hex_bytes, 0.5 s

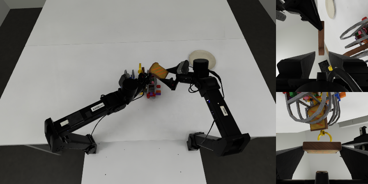R 124 674 473, -85 35 39, -46 -16 -87, 74. L 38 648 448, 57 25 78, -38 93 -2, 32. Camera 908, -2 87 49, 100 2 0

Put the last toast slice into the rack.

800804806800800800A087FF7F9800800800800A0F
